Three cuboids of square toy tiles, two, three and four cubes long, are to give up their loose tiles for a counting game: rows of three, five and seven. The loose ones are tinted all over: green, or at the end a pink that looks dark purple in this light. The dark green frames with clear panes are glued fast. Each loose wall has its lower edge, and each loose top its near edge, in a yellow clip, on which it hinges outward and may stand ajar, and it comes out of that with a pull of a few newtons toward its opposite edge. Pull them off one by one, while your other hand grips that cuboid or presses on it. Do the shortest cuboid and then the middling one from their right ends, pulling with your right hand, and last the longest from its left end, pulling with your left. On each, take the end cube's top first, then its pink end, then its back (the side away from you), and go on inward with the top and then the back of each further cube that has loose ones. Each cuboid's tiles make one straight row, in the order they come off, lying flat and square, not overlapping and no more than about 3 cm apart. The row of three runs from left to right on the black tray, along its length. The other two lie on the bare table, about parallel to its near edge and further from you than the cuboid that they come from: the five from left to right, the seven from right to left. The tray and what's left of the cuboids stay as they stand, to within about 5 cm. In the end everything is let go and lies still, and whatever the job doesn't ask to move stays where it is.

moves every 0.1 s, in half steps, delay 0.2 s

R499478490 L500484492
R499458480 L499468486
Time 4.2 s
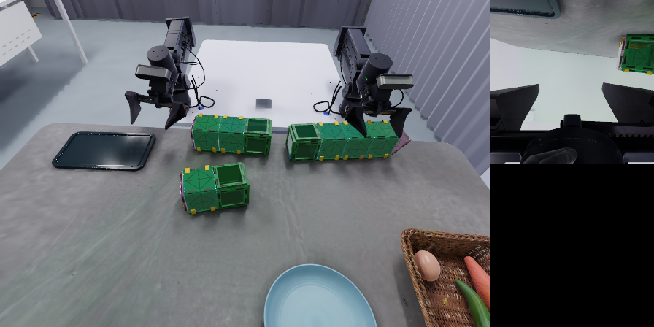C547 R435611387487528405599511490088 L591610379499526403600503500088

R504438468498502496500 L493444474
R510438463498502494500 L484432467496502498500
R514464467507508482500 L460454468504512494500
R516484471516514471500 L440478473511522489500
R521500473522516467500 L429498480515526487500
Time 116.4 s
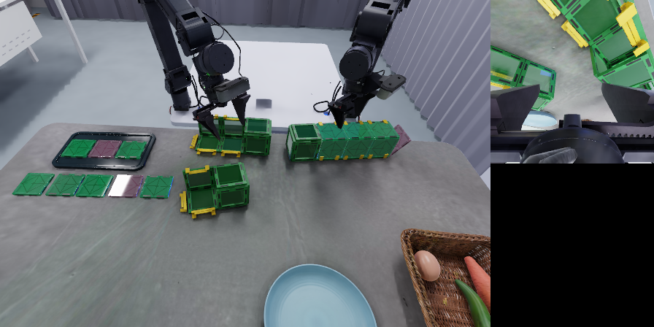C547 R493614386536587467570499572087 L575613398509599486573503568086

R570488504493466488500 L540498502504468502500
R556488505493474488500 L532500502504476500500
R558486505493472488500 L530498504504474500500
R570486506491466488500 L538498504504468502500
R558488507493472490500 L532498504504476500500
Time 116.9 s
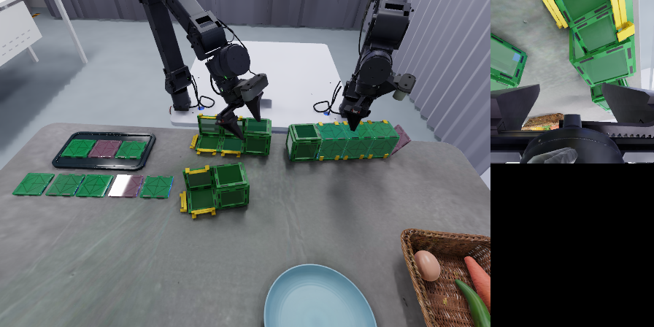C547 R505614388546585474553498585087 L581613397507599491556503583086

R558486507493472490500 L530500504504474500500
R570486506493466488500 L536500502504468502500
R557488509493472488500 L530500504504476500500
R559488509493470488500 L532500504504474500500
R567486508493468488500 L536500504504468502500
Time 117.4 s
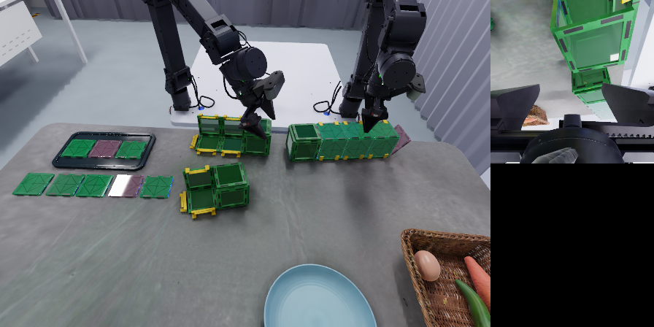C547 R519614389555582483533497594087 L587613397505600495535503593086

R557488509495472490500 L530500504504476500500
R549488509495474490500 L524502507504480500500
R548490507495476490500 L526502507504478502500
R549492511495476490500 L528502507504478502500
R543490510495478490500 L522502507504482500500
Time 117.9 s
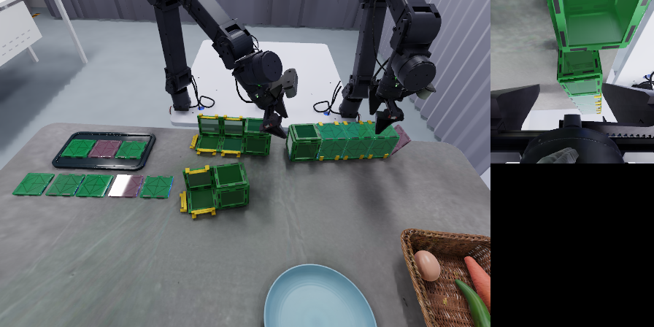C547 R529613391560579492516498599087 L592613396502600497518503598086

R528488505496486492500 L514502505504490498500
R522490503498488492500 L514502505502490498500
R522494503498488494500 L516502505502488498500
R524496505500488494500 L518502505502488498500
R524494507500488494500 L516502507504488498500
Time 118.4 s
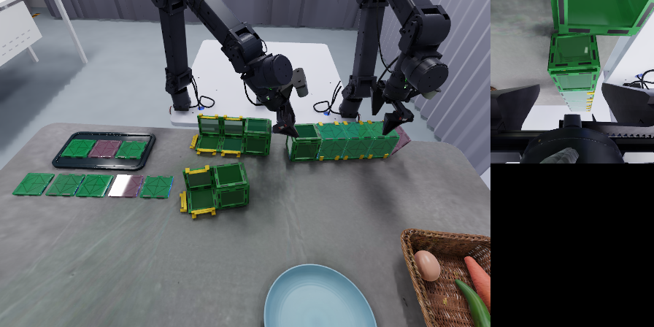C547 R536614392563578498504499600087 L595613396499600498505502600086

R522494509500488494500 L516502507504488498500
R522494509500488494500 L516502507504488500500
R518494507500490494500 L514500505502492498500
R512494505500494494500 L510500505
R508492504498496494500 L508500506
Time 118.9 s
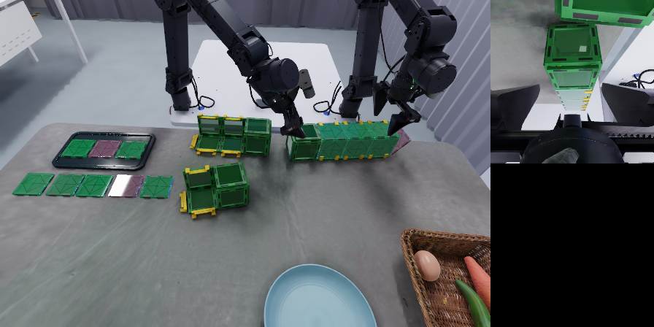C547 R540615393564577503497498600087 L598614396497600498495502600086

R508492504498496494500 L506500508
R508492504498496496500 L506500508
R506492504 L506500508
R504492502 L506500508
R504494500 L504500506
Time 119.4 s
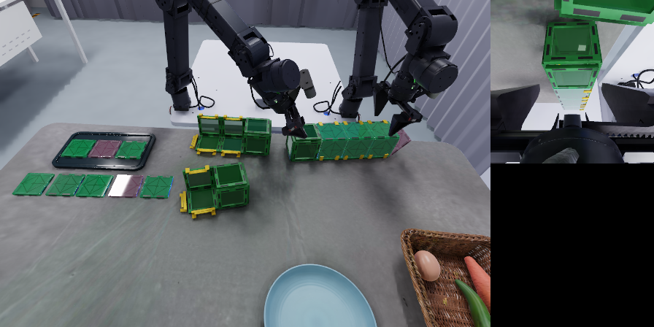C547 R541615393565576504496499600087 L599614396497600497494502600086

R504494500 L504500504
R502496500
hold
hold
hold
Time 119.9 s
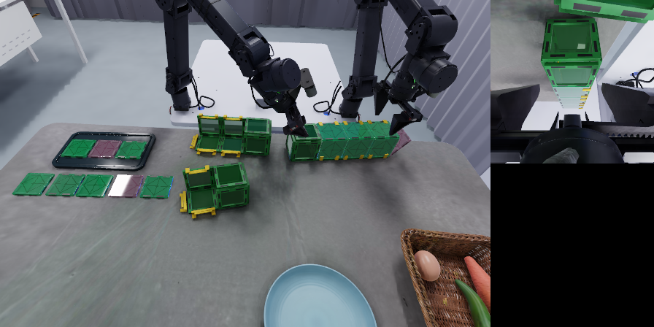C547 R541614393566575504495499600087 L599614397499600499494501600086

hold
R502512500 L500506500
R506524500 L500514500
R506534500 L500516498
R504536502 L500514496
R504530502 L500512496
R502522502 L500510496
R502522500 L500508496
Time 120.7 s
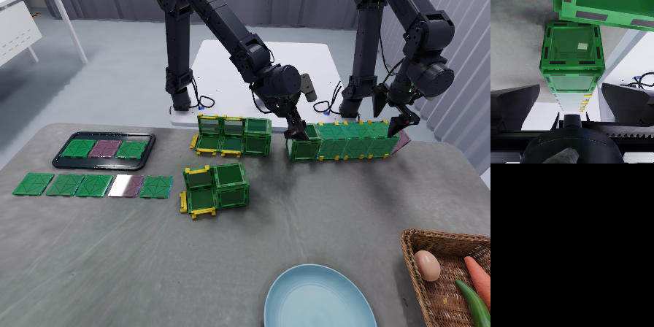C547 R543618393566575504494500600087 L599617397499600499494501600086

R500522500 L500508496
R500526500 L500508496
R500526502 L500508496
R500520502 L500506496
R500514502 L500504498
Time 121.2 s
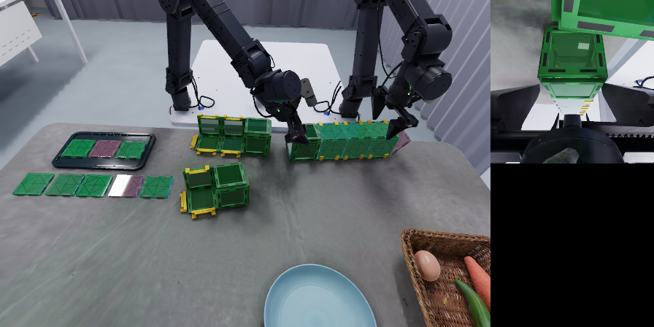C547 R543621393567575504494500600087 L599618397499600499494501600086

R498510500 L500502498
R498510500
R498510500
R496510500
R498508500
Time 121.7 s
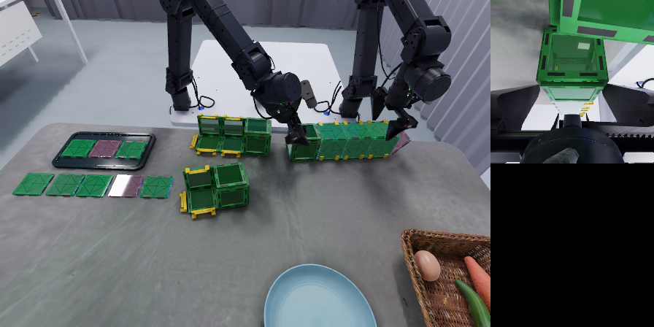C547 R544622393567575504494500600087 L599619397499600499494501600086

R498506500
R498504500
hold
hold
R498500500500500500463 L498500500500500500463
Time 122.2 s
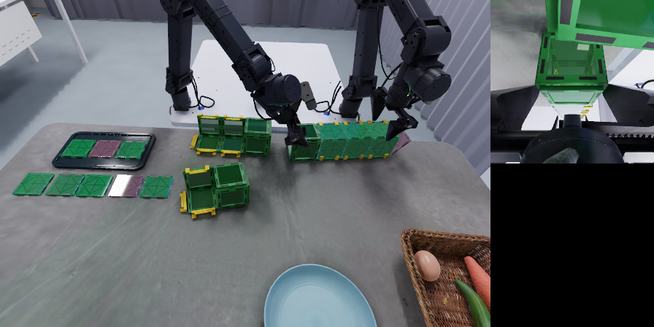C547 R543623393566575504494500600087 L599619397499600499494501600086

R500500500500500500463 L498500500500500500463
R500500500500500500470 L500500496500498502475
R500500500500500500470 L498500502502498502480
R500500500500500500470 L498500502500500502480
L498500502500500502480
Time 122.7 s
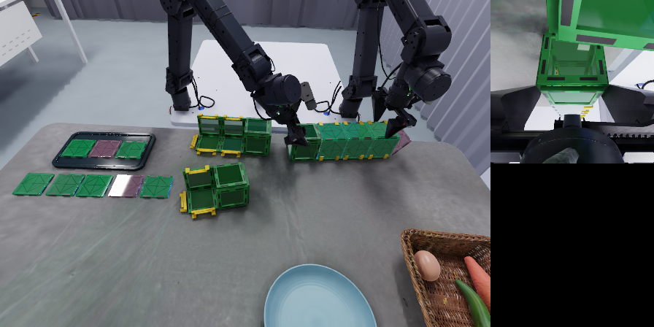C547 R543623393566575504494500600081 L599619397499600499494501600070

hold
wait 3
L500498496492500500490
L500494494484500499490
L501494482482500499490
L500494470486500499490
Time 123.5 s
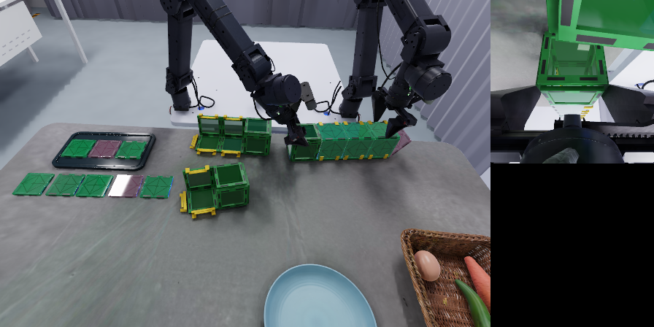C547 R543623393566575504494500600081 L599619397499600496494504600070

L502494458490500499490
L503492448490500499490
L503490450490500499490
L504488458488500499490
R500500506 L500474460488500499490
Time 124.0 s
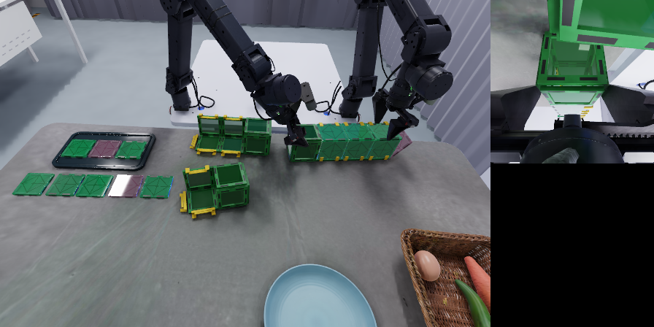C547 R543623393566575503496500600081 L599619394499600494494506600070

R500500508 L498458456488500499490
R500500508 L487460439490502499490
R500500506 L477480437
R500500506 L472488429502500498490
R500500504 L485490451
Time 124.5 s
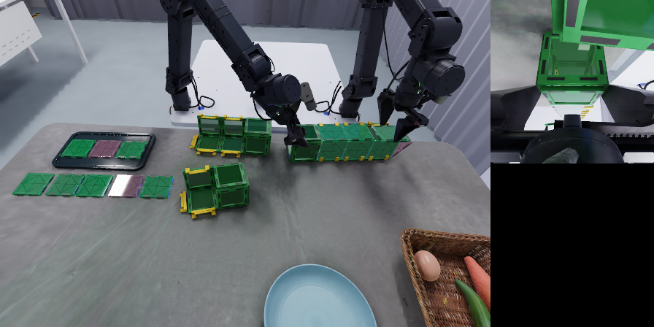C547 R543623392566575503495500600081 L597613384498599489495510599070

L483498453500500496490
L475502445
L466506430
L479502449498500496490
L475508451
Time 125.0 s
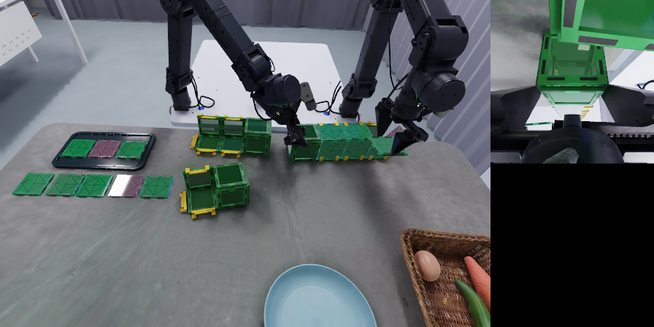C547 R543623393566575504495500600081 L590612371497600492496508600070

L467512446502500496490
L457518438
L472512455
L468510460500500496490
L458514454
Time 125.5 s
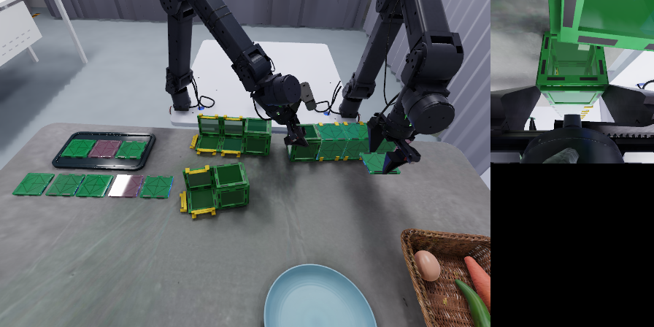C547 R543623393566575504495500600081 L582615359497600493497506600070

L443520451
L462514466500500496490
L460512470
L450514469500502496490
L434520467
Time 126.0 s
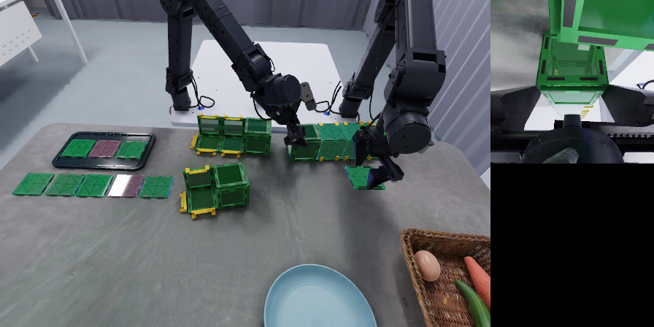C547 R543623393566575504495500600081 L571619350497600494498506600070

L455516478502500496490
L453514484502500496490
L445516485
L429522484502502498490
L451516491
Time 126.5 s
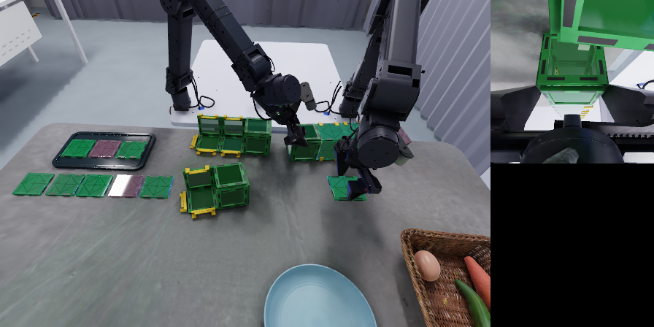C547 R543623393566575504495500600081 L558622345497600495499505600070

L454516496
L442518499504500496490
L424524500
L448518503
L454516504
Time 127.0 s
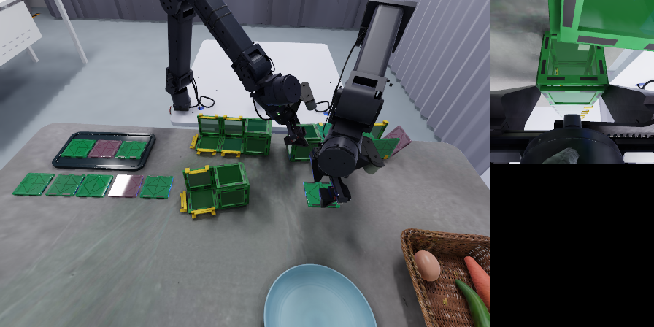C547 R543623393566575504495500600081 L545625343497600497501503600070

L444518507502498496490
L431524512
L449520513502502498490
L460520508
L464522506
